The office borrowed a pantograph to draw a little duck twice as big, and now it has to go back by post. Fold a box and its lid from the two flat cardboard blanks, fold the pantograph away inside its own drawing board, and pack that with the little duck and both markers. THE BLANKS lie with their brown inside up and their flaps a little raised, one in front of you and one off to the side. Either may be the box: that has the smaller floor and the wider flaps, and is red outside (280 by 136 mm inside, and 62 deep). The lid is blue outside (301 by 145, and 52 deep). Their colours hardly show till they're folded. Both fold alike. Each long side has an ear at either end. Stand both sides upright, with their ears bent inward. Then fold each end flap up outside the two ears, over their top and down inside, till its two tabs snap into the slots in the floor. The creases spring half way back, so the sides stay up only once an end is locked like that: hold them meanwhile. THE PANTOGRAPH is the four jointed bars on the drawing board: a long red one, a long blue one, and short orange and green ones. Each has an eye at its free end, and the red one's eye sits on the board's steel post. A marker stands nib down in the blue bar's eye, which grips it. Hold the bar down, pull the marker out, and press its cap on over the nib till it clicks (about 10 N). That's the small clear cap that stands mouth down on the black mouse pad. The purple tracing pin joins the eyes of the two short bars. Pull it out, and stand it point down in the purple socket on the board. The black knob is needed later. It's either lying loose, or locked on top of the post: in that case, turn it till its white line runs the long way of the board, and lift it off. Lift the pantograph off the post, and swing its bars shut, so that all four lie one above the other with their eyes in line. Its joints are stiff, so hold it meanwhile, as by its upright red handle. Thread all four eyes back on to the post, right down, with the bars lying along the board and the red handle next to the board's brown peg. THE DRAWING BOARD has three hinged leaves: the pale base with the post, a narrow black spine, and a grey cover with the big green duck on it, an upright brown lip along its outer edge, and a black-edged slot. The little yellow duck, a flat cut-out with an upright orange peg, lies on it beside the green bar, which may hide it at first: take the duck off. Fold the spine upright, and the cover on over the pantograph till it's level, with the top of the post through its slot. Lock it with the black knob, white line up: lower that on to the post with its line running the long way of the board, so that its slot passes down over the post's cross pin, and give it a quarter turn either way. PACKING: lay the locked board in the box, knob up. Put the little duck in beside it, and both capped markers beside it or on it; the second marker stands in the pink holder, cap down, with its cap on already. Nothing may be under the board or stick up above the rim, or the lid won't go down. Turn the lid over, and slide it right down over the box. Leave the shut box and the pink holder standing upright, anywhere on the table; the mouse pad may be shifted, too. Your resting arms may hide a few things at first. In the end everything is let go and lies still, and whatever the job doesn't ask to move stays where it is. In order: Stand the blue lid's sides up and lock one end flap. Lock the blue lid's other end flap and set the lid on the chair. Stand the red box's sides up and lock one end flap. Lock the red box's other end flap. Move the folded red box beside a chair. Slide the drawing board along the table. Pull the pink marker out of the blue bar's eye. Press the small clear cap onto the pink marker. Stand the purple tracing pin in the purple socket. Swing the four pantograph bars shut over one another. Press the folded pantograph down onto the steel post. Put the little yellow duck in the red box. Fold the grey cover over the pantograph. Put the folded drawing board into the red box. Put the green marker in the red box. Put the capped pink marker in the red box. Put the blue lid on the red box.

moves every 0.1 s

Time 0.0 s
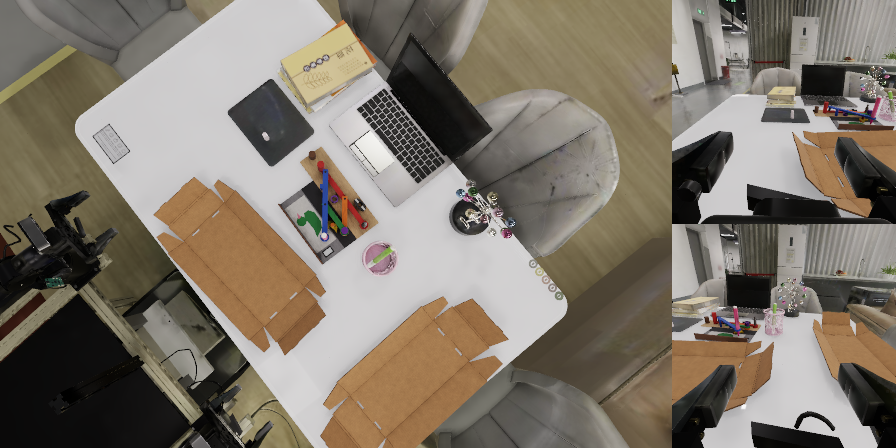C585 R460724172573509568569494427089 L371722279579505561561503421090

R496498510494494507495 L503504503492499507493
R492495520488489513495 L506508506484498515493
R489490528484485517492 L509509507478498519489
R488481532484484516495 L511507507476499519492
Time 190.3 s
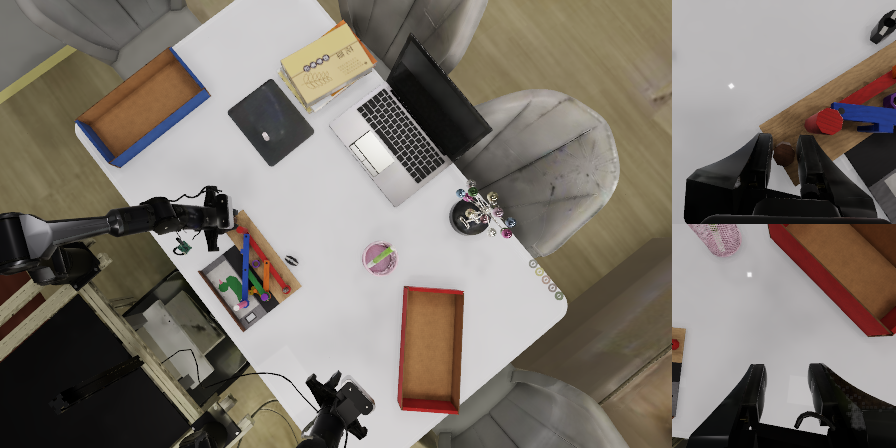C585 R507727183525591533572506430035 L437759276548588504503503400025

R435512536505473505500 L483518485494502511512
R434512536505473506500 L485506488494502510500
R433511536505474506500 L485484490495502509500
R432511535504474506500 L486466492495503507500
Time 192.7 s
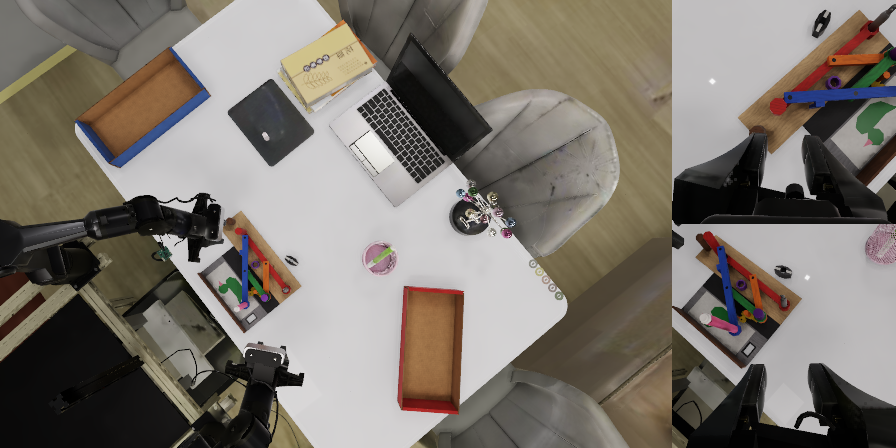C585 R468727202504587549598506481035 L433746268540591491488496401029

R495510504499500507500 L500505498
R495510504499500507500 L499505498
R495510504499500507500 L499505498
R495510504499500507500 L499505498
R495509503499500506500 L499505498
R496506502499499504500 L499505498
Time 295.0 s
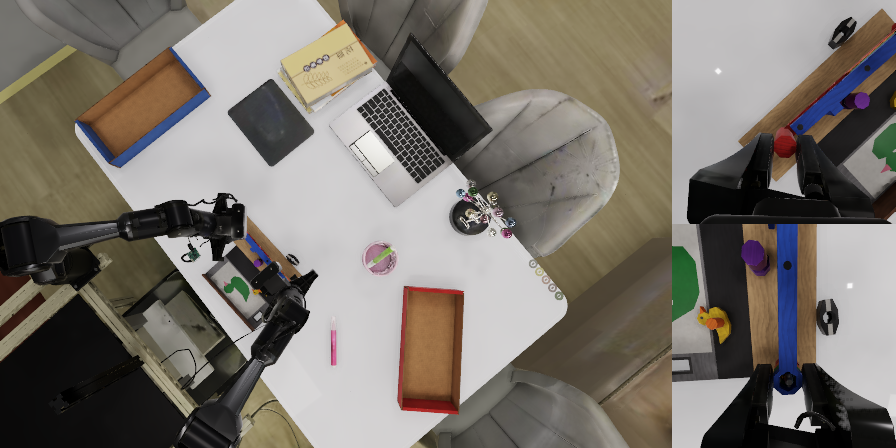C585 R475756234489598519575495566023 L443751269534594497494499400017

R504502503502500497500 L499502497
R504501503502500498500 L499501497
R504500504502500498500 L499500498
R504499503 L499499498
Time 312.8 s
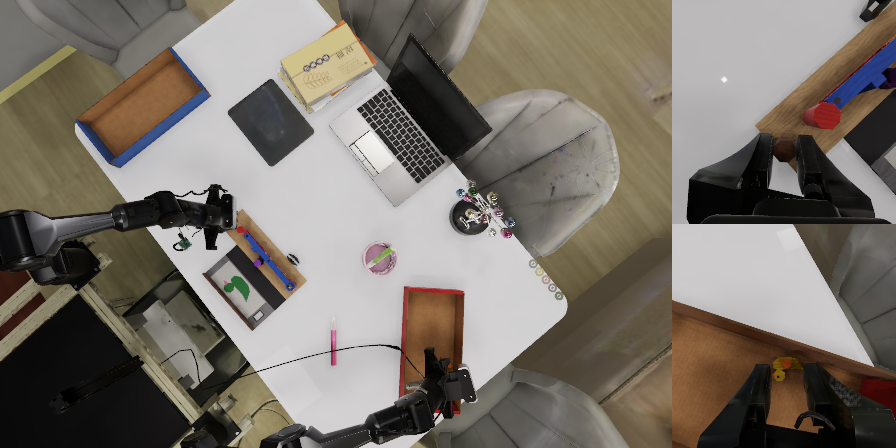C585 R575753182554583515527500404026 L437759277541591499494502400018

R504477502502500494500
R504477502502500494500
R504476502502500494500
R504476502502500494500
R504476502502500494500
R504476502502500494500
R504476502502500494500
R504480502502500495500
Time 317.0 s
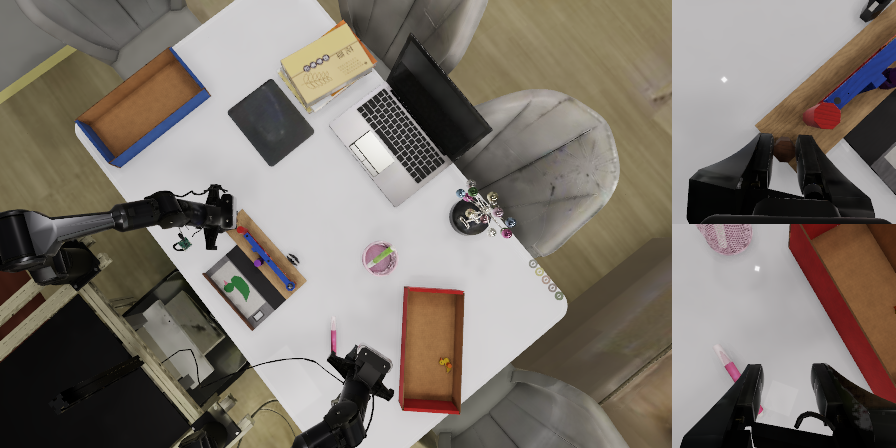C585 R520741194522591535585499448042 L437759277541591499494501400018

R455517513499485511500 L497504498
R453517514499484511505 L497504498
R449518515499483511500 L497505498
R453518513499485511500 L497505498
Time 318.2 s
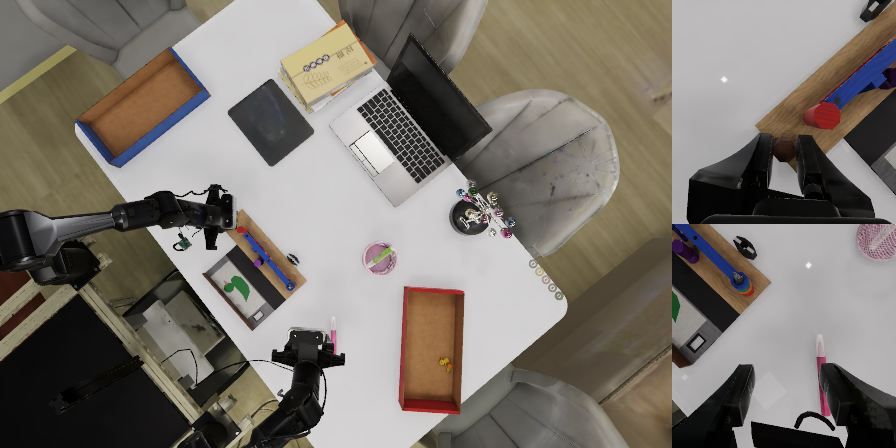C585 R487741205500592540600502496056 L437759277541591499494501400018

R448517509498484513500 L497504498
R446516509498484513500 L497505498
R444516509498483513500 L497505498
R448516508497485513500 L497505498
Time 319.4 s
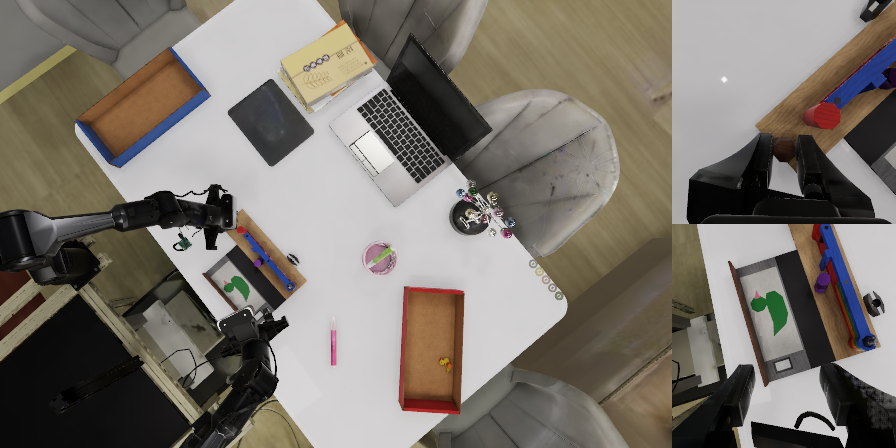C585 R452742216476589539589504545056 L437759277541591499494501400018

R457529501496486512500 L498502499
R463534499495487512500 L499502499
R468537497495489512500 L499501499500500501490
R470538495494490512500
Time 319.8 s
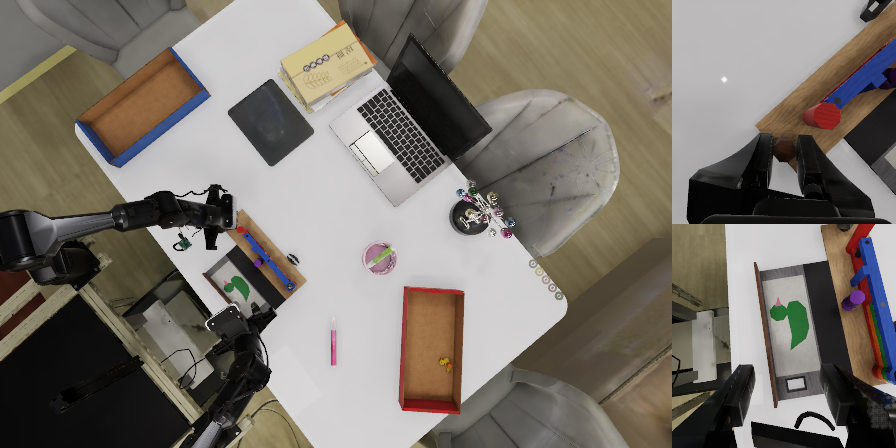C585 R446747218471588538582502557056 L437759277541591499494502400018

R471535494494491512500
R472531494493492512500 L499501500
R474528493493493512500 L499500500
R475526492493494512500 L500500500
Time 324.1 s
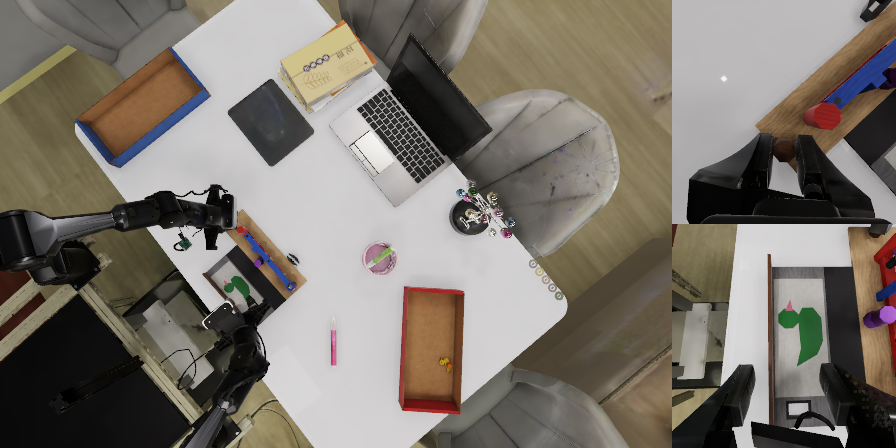C585 R442755220468587539575498566056 L437759276541591499494501400018

R495504497497499503500
R496503498
R497501499
R497501499
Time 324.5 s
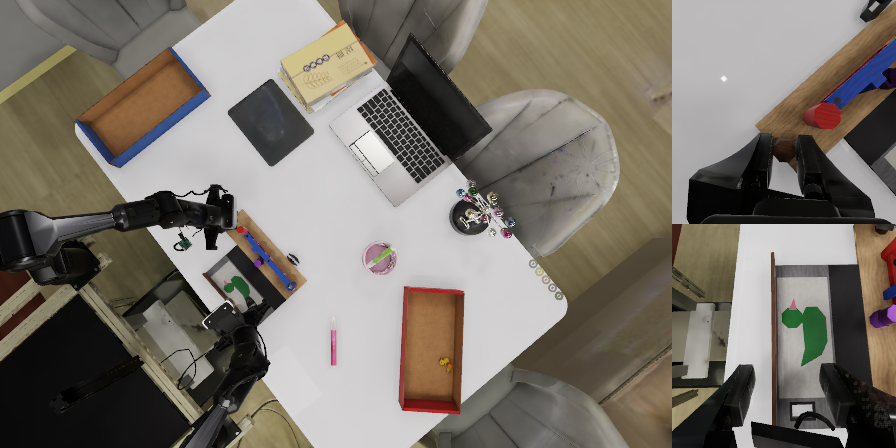C585 R442756220467587537575500567056 L437759276541591499494501400018

R498501499
R498501499
R498501499
R498501499
R498501499
R498500500
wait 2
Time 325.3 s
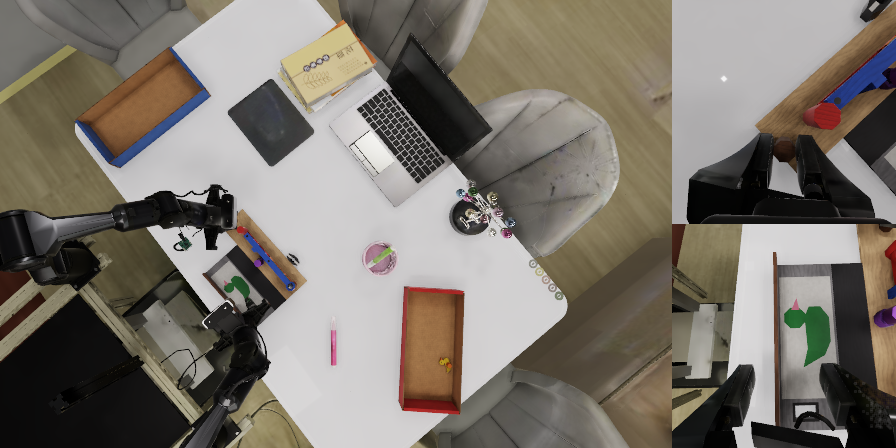C585 R441756220466587537575501566056 L437759276541591499494501400018

hold
hold
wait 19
R502508501501500499500
R503516503502500498500
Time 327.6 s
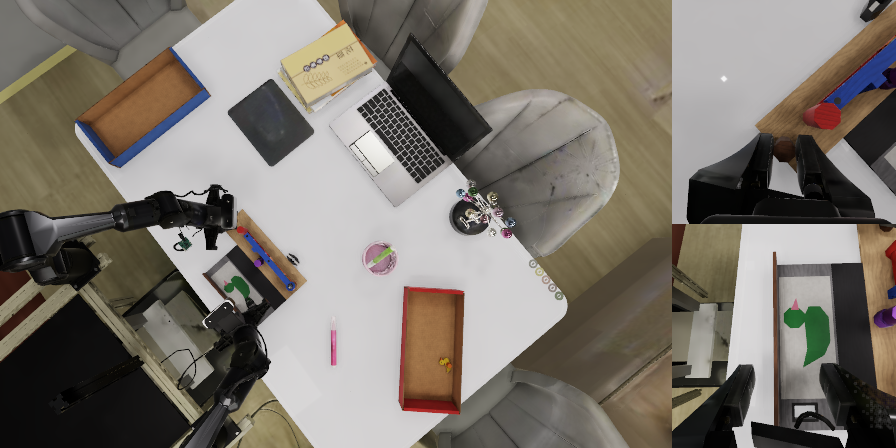C585 R441756220466587536574501567056 L437759276541591499494501400018

R504521504503500498500
R503524503502501498500
R501517501
R501510500
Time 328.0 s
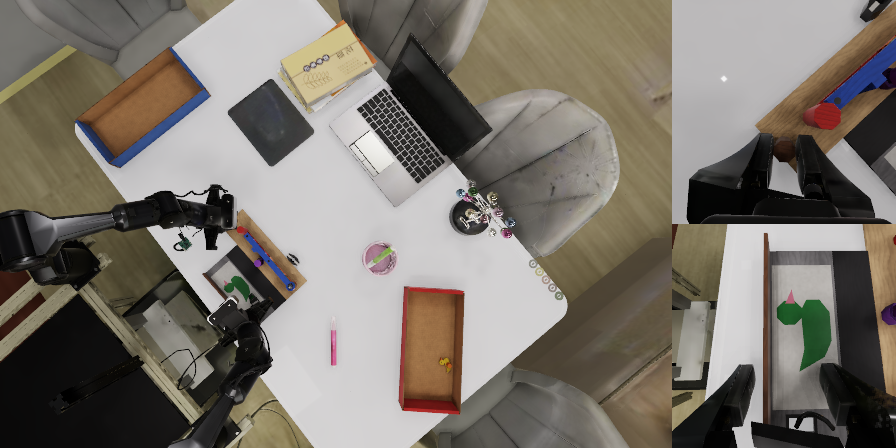C585 R442762221467586538575499567056 L437759276541591499494501400018

R503504501
R504501503501499499500
R509498507501499498500
R512496511501499497500
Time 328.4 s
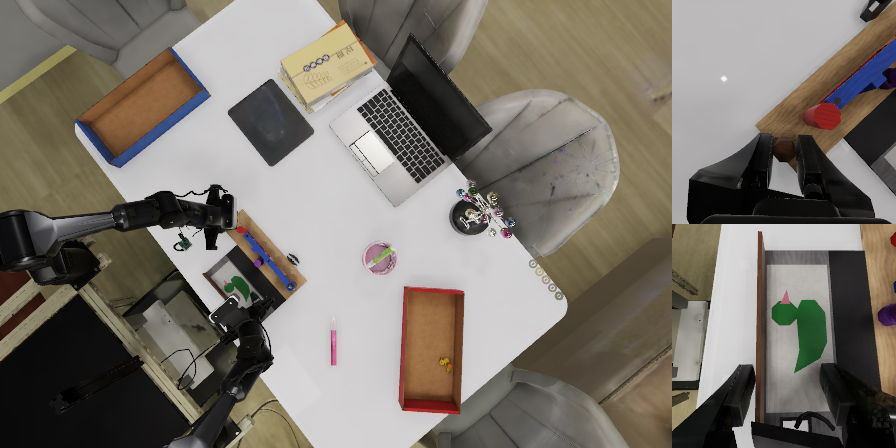C585 R443763223467587538574498567056 L437759276541591499494501400018

R513486512501500495500
R514477512502501494500
R515470514503502493500
R516465516504502492500
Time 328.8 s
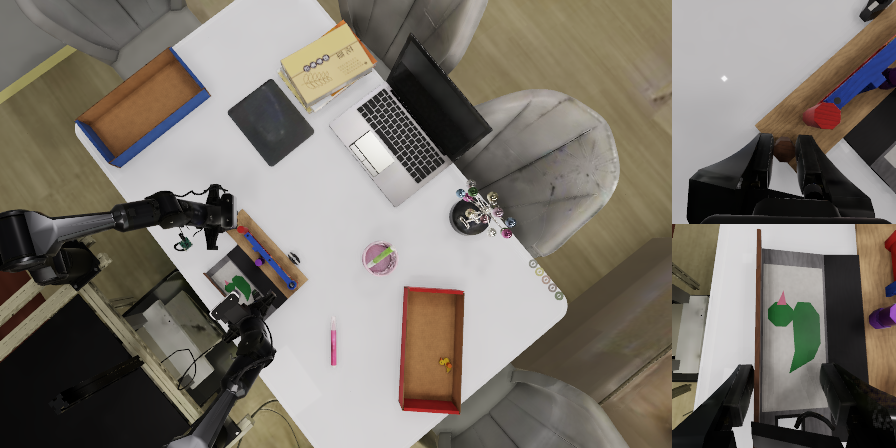C585 R445759224469588534573499569057 L437759277541591499496501400018

R516465516505503492500
R515468515505503492500
R506477506505503498500
R497485497506503503500
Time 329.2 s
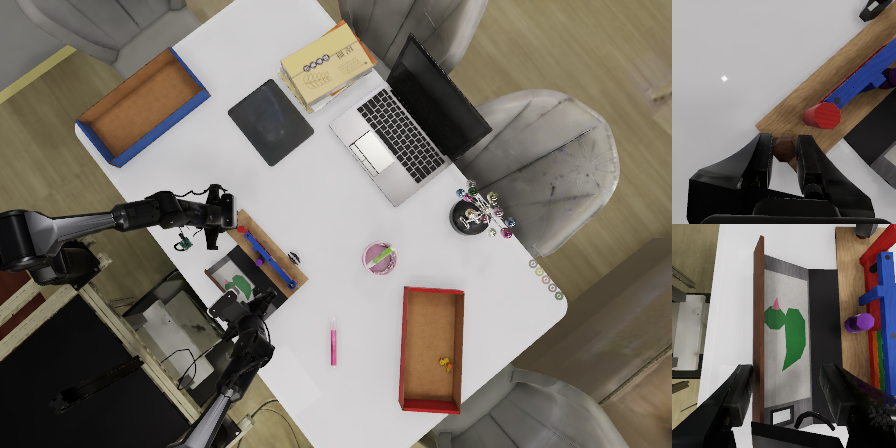C585 R447752226471589536573496568057 L437759277541591499496501400018

R491498491505503504500
R486509485504502504500
R491523489502501502500
R498531495502501500500
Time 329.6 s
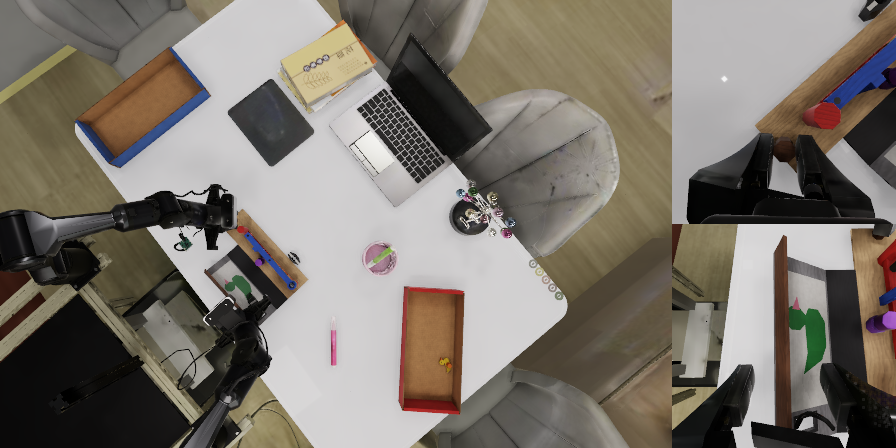C585 R442756222467587537574499568057 L437759277541591499496501400018

R509521505502502498500
R516512510501502496500
R518494514501501494500
R519481517502501491500
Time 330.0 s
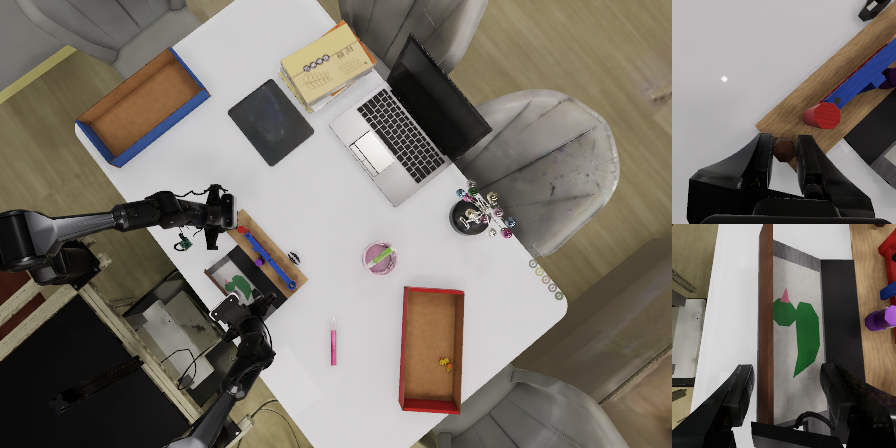C585 R445759225469587537573497568057 L437759277541591499495501400018

R520475517502502490500
R521473518503502488500
R526470523505503487500
R529468526506503485500
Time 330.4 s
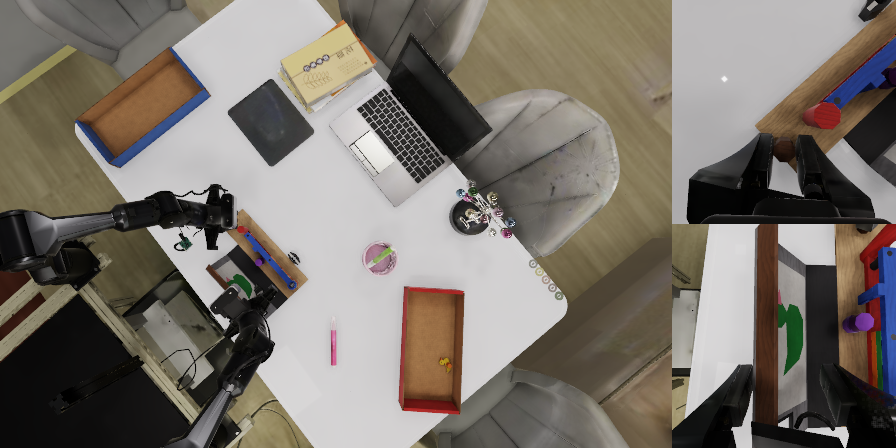C585 R449754228475591534572494569057 L437759277541591499496501400018

R531472528506504485500
R531477526504504485500
R528482523503503489500
R527484521503503493500
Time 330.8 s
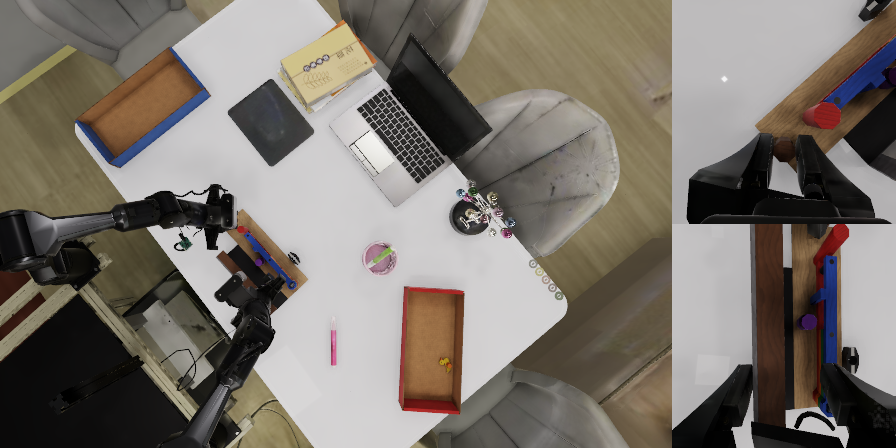C585 R457748235487592536572484567057 L437759277541591499495501400018

R526483521504502495500
R527481521505502496500
R529481522506502495500
R530481523506503495500
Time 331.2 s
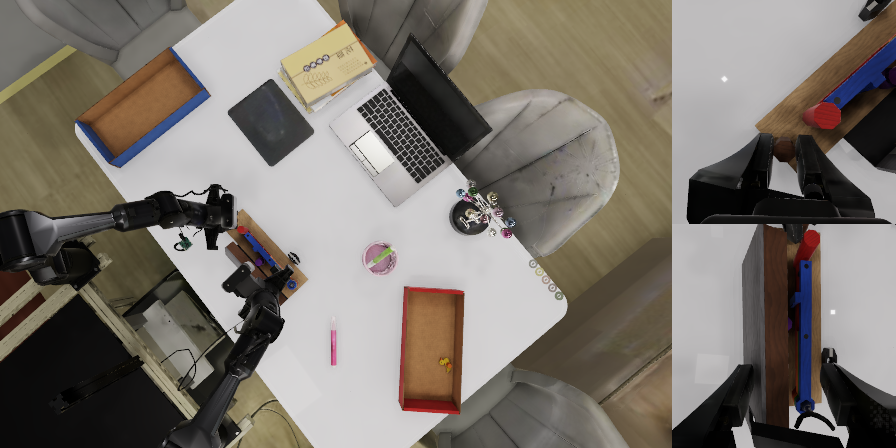C585 R462745241487592536572484567057 L437759277541591499495501400018

R530484523506503495500
R530487522506503495500
R530491522505502495500
R529493522505502495500
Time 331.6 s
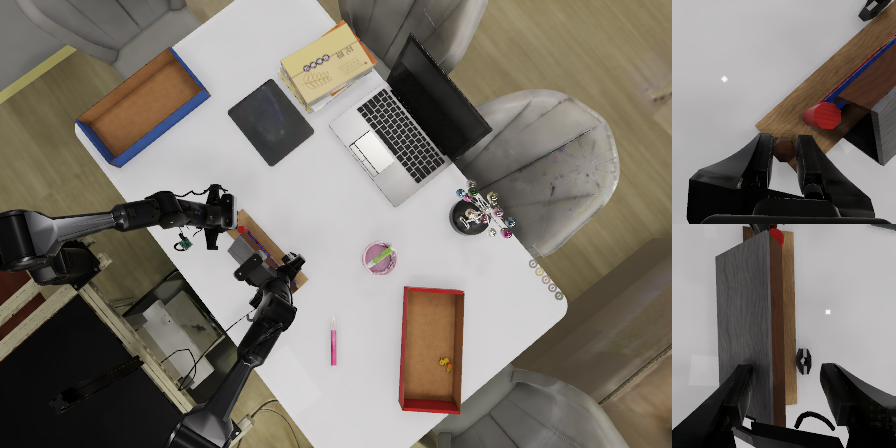C585 R469745247488592537573483566057 L437759277541591499495501400018

R528495521505502495500
R527497519505502495500
R524497517506502496500
R522497516506501495500
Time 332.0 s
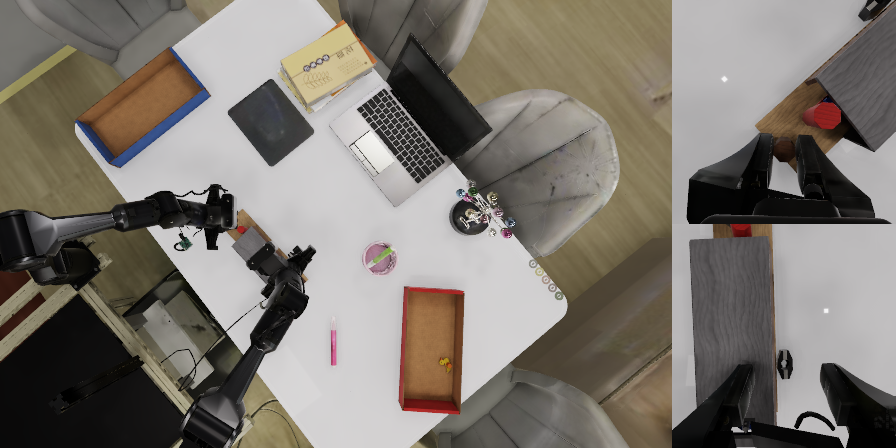C585 R475749252489592537573483566057 L437759277541591499495501400018

R518495513506501495500
R515492511506501495500
R507477503506501495500
R501465497506501496500
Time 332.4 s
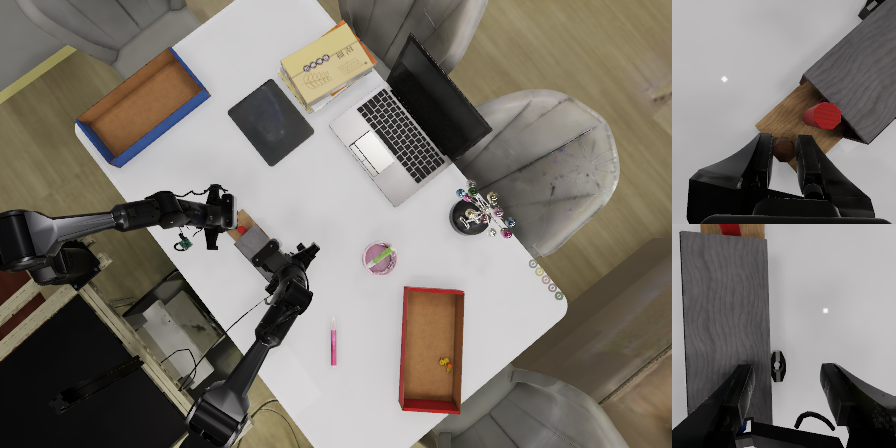C585 R476750253489592537573482566057 L437759277541591499495501400018

R500461495505501498500
R501458494504502500500
R509478491504506509492 L497498497500501500490
R517496488506511518492 L494497494500503499490
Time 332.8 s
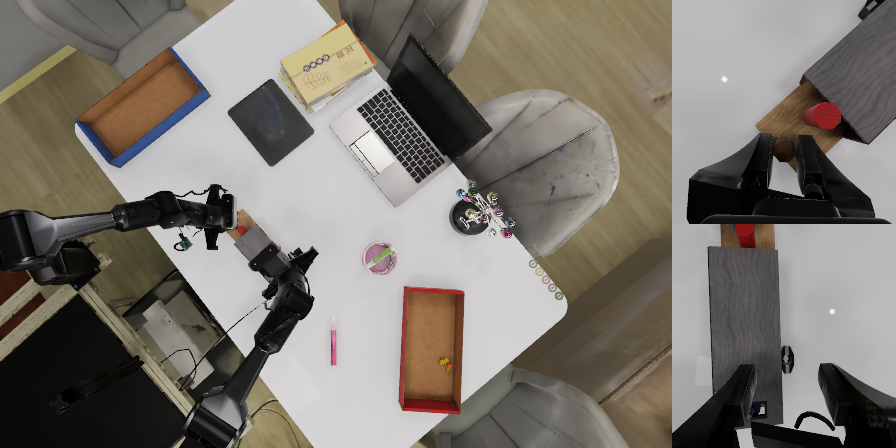C585 R475746250482592536576489565052 L437759276541591499494502400018

R519506489506512518485 L491498490500504500490
R516512491505509515487 L488499489499504500490
R508505496504505508492 L491499492
R503495500505502503500 L495499496
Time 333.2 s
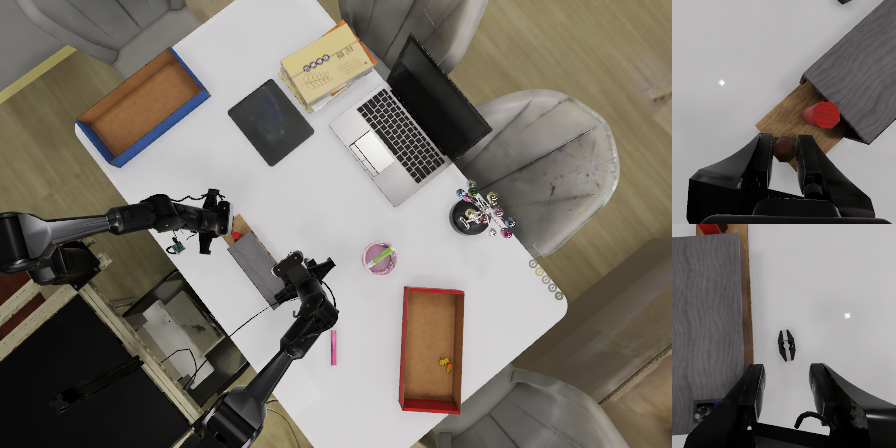C585 R480753246472588539583501556037 L434759273540591497486503401018

R501488502505501500500 L498498499498496499490
R501486502505501499500 L498498500498495499490
R501486502504501498500 L499498500498495499490
R502486502504501498500 L499498500498495499490
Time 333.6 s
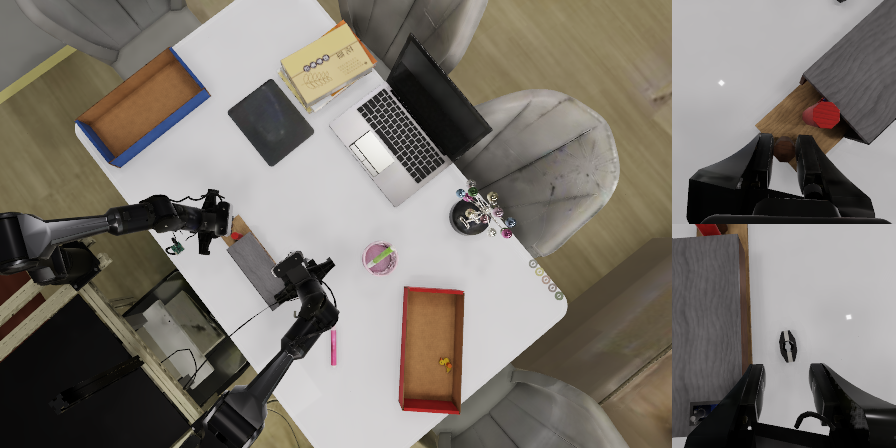C585 R480753246471587539582502557037 L434759273540592497486503401018

R502486502504501498500 L499499500498495499490
R502486502504501498500 L499498500498495499490
R502486502504501498500 L499498501498495499490
R502486502504501498500 L499498501498495499490
R502486502504501498500 L500498501498495499490
R502487502504501498500 L500498501498495499490
R502489503504501498500 L499498501498495499490
R503493502503501499500 L500498501498495499490
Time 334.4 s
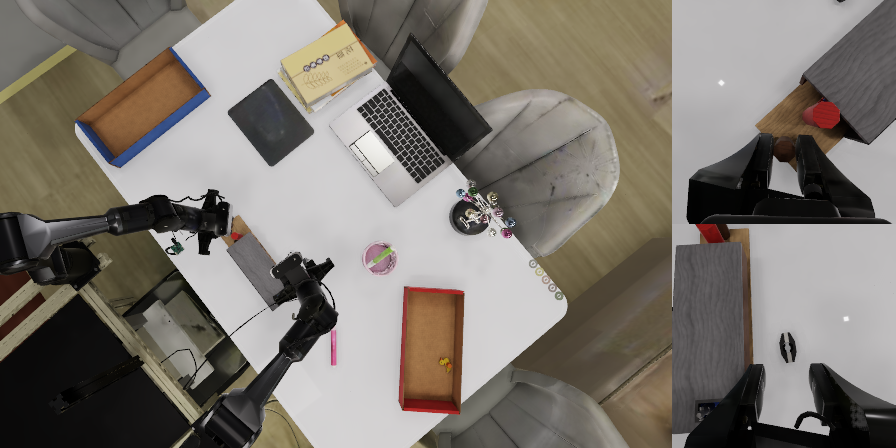C585 R479751246471587541582500557037 L434759273540592497486503401018

R503495502 L500498501498495499490
R503496502 L500498501498495499490
R502496502 L499498501498495499490
R502496502 L499498501498495499490
R502496502 L500499501498496499490
R502496502 L500498501498496499490
R502496502 L500498501498496499490
R502496502 L500498501498496499490
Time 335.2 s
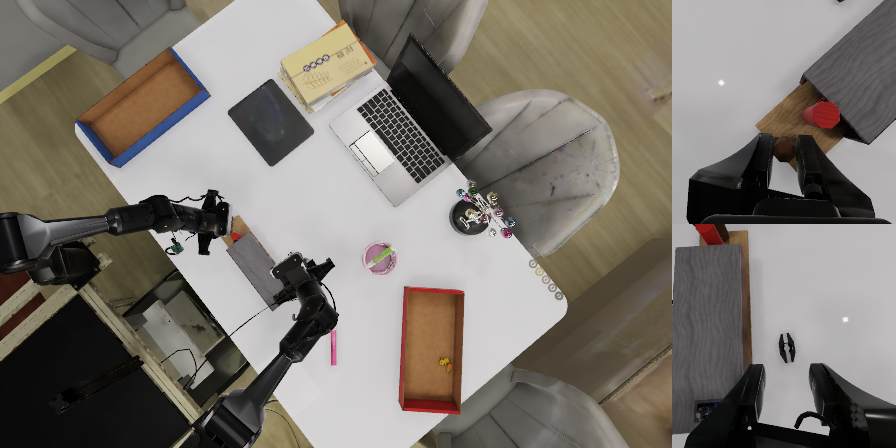C585 R480750247472586542583500556037 L434759273540592497486503401018

R502497501 L500499501498496499490
R501498501 L500498501498496499490
L500498501498496499490
L500498501498496499490
L500498501498496499490
L497499498498497499490
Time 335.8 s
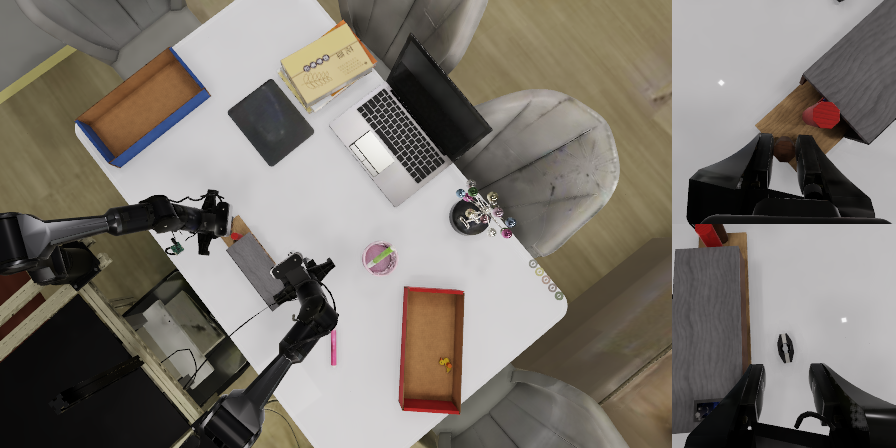C585 R480750247472586542583499556037 L434759273540592497486502401018

L495500496
L494500495499499500490
L494500495499500500490
L494501494
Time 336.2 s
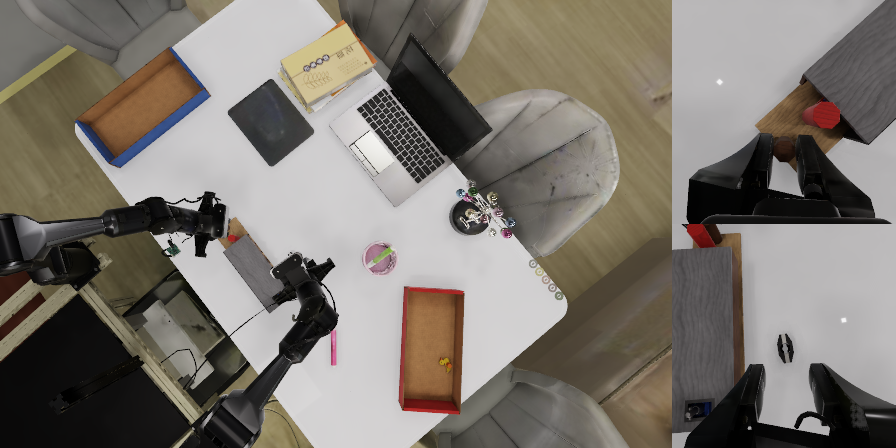C585 R480750247472586542583499556037 L432759271540591496486502401018

L493501493499502500490
L495501494
L497501496
L499501498
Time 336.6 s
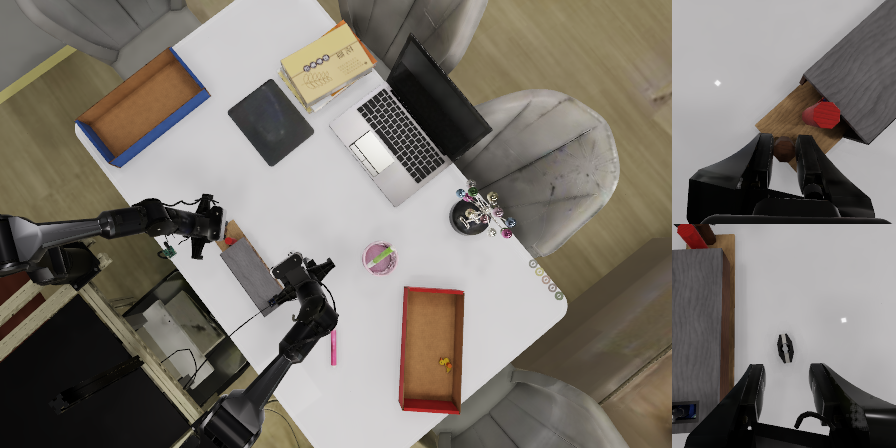C585 R480750247472586542583499556037 L430759270540591495484501401018

hold
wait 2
R496513506500496500500 L500500500
R492525513500491500500 L500499500
R490531515499489500500
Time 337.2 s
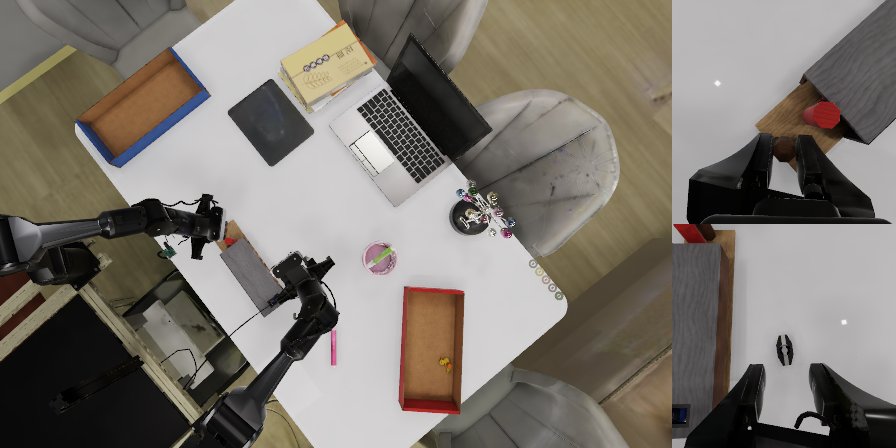C585 R480753248471586542580499560037 L430759270540591495484501401018

R488531515499488501500
R488525513499489501500
R489520511500490501500
R491516506499493501500
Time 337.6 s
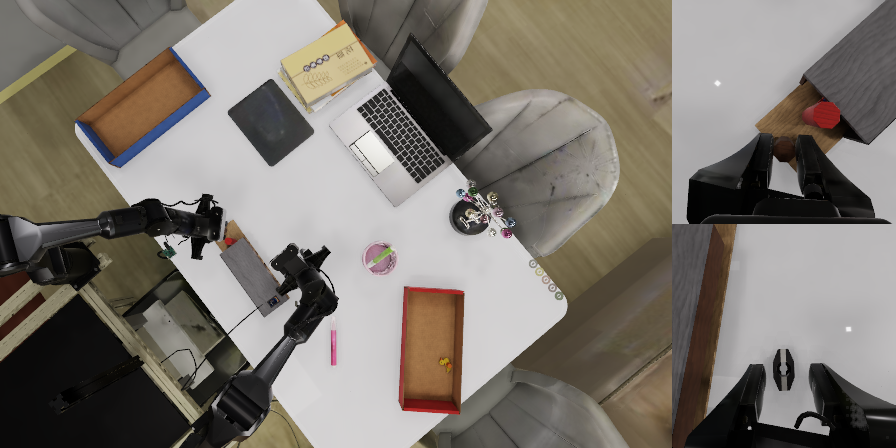C585 R477761252467586539574498567037 L430759270540591495484501401018

R494513503499495501500
R495508501
R496504501
R497503501500499501464
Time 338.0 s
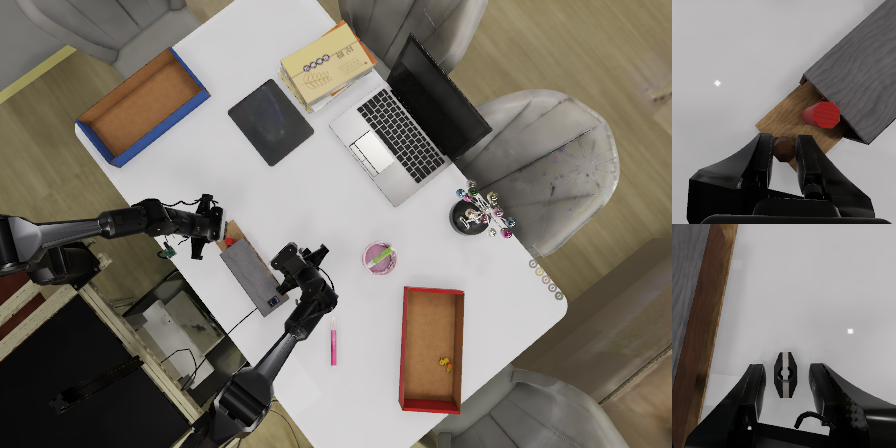C585 R477763252466586538573499569030 L430759270540591494484501401018

R497503501499499501464
R496503501499499501479
R496503501499499500482
R497503501499499500482
R497503501499499501482
R498488501499504500490
R499473500500508500490
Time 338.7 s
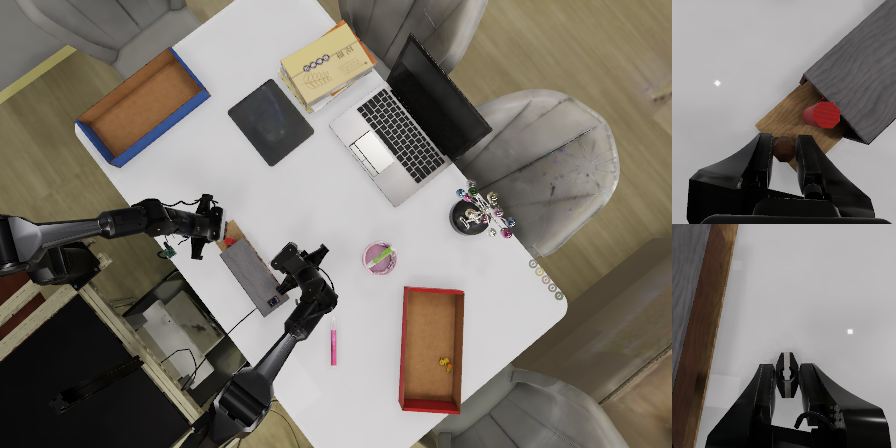C585 R477762253466586538574499568019 L430759270540591494484501401018

R499475501500508500490
R499470500500509499490
R499469499499511499490
R497470490498510500490
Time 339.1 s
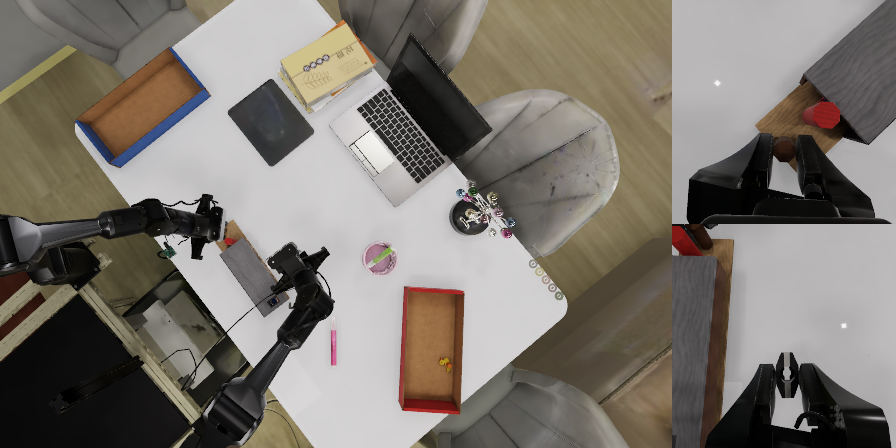C585 R477752253471586543581498559019 L430759270540591494484501401018

R495473483498507500490
R491484472498501501490
R488494463498496501490
R491500466498495501490
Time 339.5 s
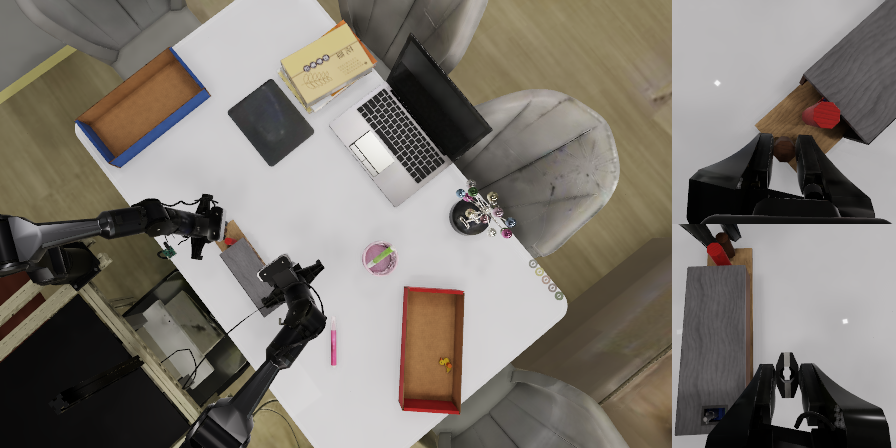C585 R473746244471586542582499558019 L430759270540591494484501401018

R491502466499495501490
R490503465499496501490
R491504472499497501490
R493506474
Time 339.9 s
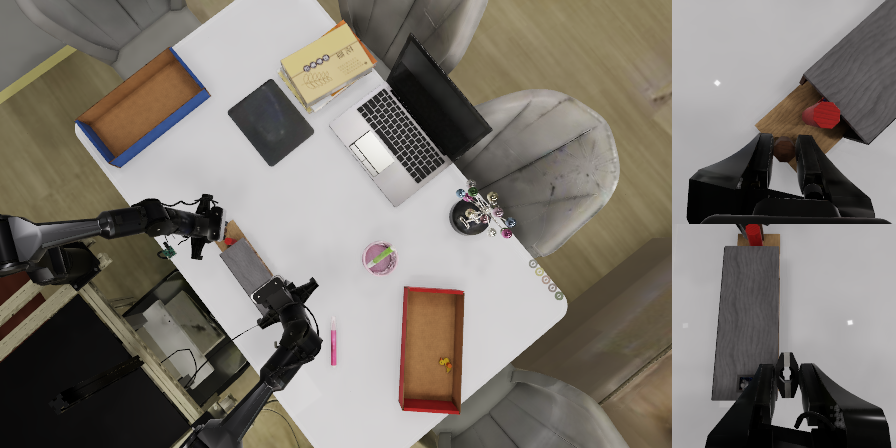C585 R470745233469586540579500561019 L430759270540591494484501401018

R494507476499500500490
R494509476
R496508483
R496508486499501501490
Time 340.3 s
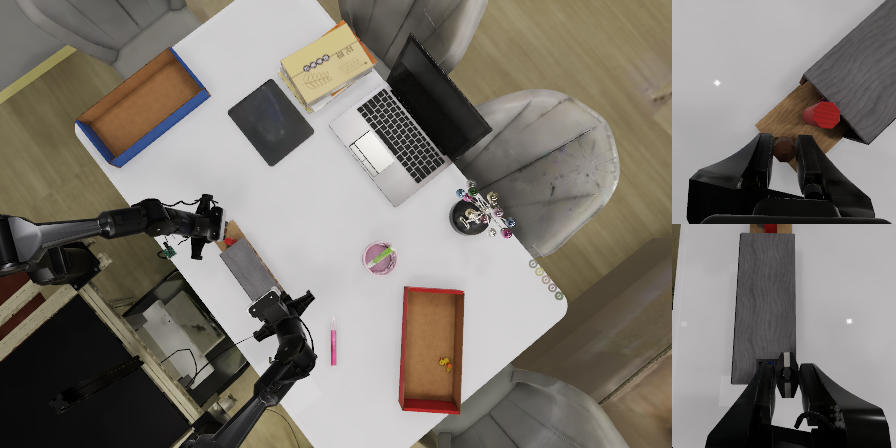C585 R468745227471586541580498560019 L430759270540591494484501401018

R496508487
R496508487
R497508489499501501490
R497508490
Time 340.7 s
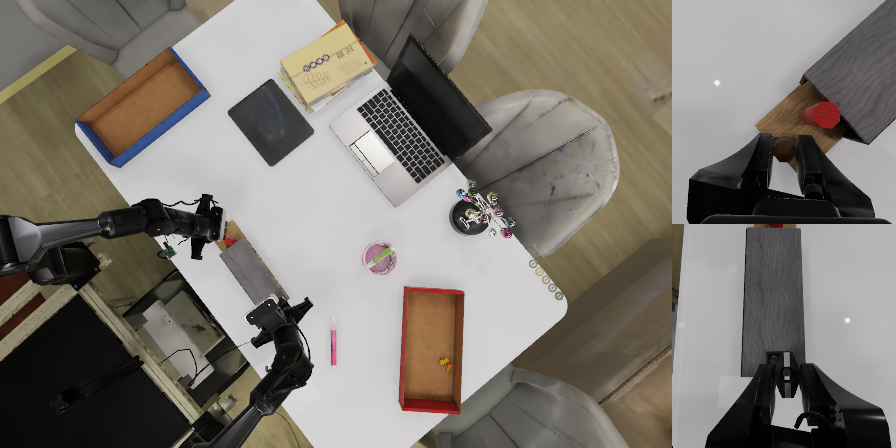C585 R467746223472586542581497559019 L430759270540591494484501401018

R497508490
R497508490
R497508490
R497508493498500502490
